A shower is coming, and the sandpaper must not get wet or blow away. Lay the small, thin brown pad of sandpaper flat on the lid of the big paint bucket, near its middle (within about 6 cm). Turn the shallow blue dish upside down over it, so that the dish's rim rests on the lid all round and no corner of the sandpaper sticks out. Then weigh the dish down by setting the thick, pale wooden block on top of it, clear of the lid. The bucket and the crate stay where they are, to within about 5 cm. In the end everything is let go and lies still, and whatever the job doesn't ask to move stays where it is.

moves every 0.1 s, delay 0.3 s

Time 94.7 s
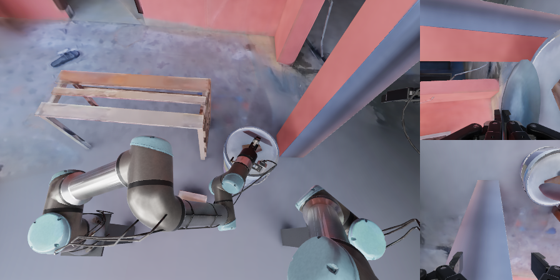C564 R642620341503587550400503502088 L561715356548535581482594470005

L492510488497500502512
L492511488497500502506
L494510490497500502505
L493512490497500502510
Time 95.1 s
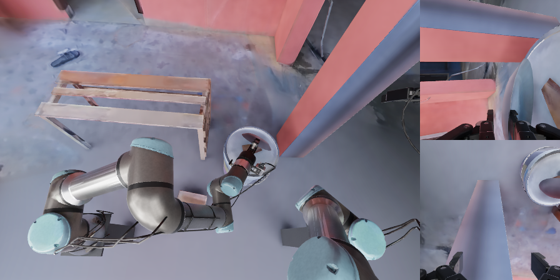C564 R642620341503587550400503502088 L560718353547537580481593468023

L493514489496500502506
L494511491497500502505
L494513491496500502508
L494515491496500502500
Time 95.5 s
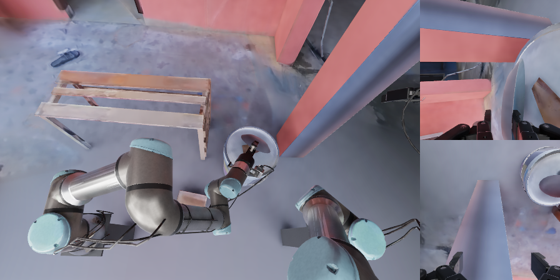C564 R642620341503587550400503502088 L558721350547540579480592466028

L495512493497500502500
L495514492496500502507
L495516492496500502505
L496513494497500502500
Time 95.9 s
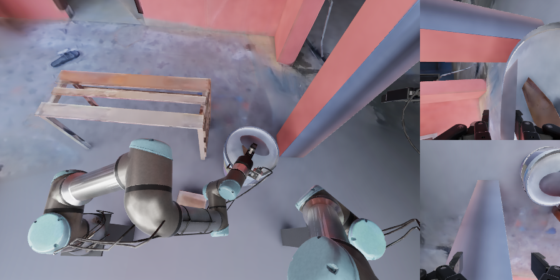C564 R642620341503587550400503502088 L557724348546543578478590463035

L496515494496500503507
L496517494495500503500
L497515496495500503500
L497517496494500503507
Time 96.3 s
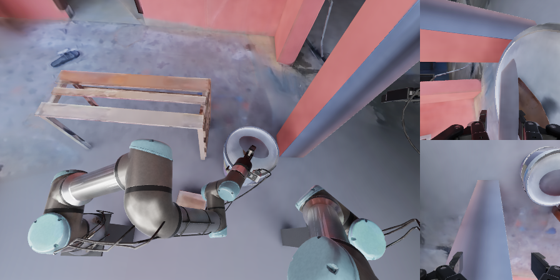C564 R642620341503587550400503502088 L556728346545546576476589460040

L497518496494500503500
L497515497495500503500
L497517499494499503507
L497518499494499504500
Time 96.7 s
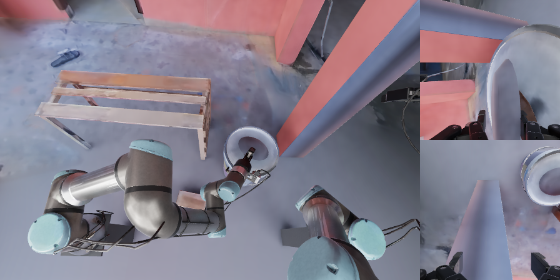C564 R642620341503587550400503502088 L555732345544550574474586457044

L497515500495499503500
L498516500494500504506
L499515500494500503500
L499515501494500503500
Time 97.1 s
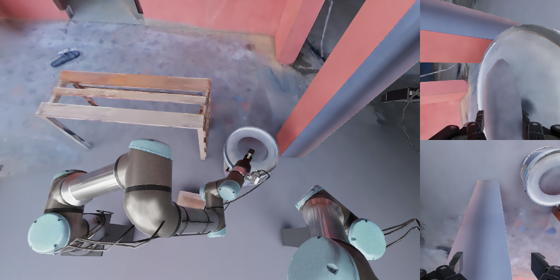C564 R642620341503587550400503502088 L555736344542555572472583453049

L497511498495500502500
L495507495497500502500
L494503493
L493501492
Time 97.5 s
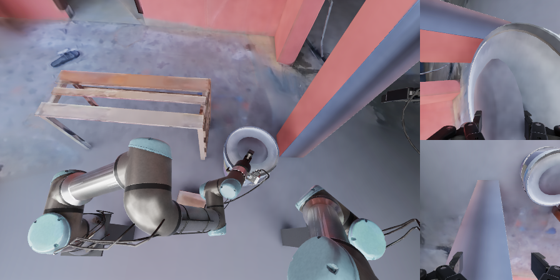C564 R642620341503587550400503502088 L555740343541560569469580449053

L494499490
L494498491
L494497492
L495496493
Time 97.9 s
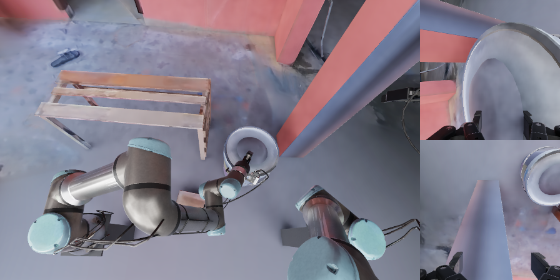C564 R642620341503587550400503502088 L553742342540562568468579447054

L495496493
L496496494
L497497495
L495494492
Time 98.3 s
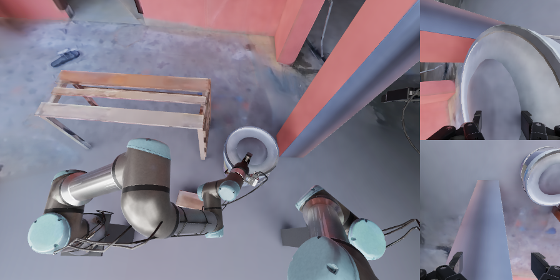C564 R642620341503587550400503502088 L552742340540562568468579447054

L493491490
L494491491
L495492493
L497494496
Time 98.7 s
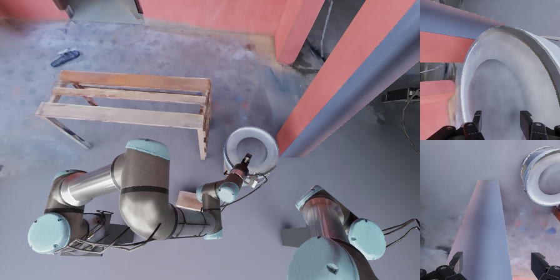C564 R642620341503587550400503502088 L551741338540562568468579447054

L498496498
L499497499
L499498500
hold
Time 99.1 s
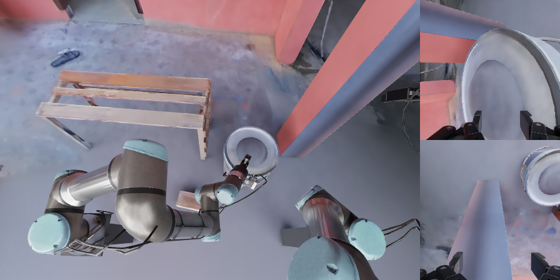C564 R642620341503587550400503502088 L550740336540562568468579447054

hold
hold
hold
hold
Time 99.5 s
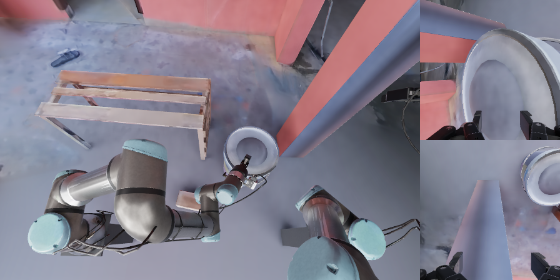C564 R642620341503587550400503502088 L550739336540562568468579447054

hold
L499501500500502502500
L499501499501505505500
L498501499501508509500
L497501498501512513500
L496500498502516516500
L494500497502519519500
L493500496503523522500
L491500495503526524500
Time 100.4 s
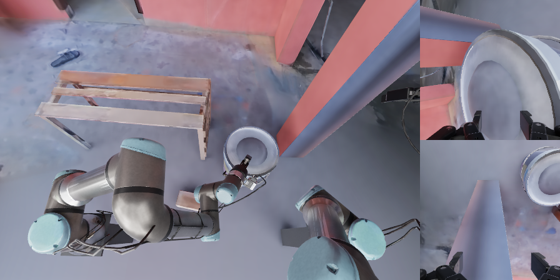C564 R642620341503587550400503502088 L550739336540564566460577450054

L490500494503529526500
L488499493503532527500
L486499492503535527500
L484498490502537527500
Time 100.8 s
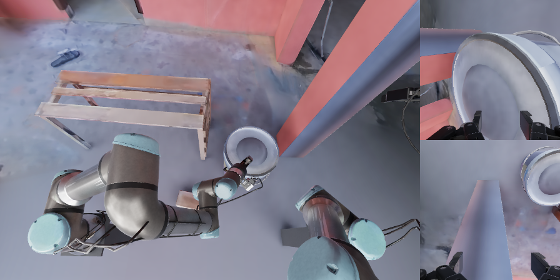C564 R642620341503587550400503502088 L548739335540570560439569461054

L483497489502538526500
L482496488502540525500
L481496487502540524500
L480495486501541522500
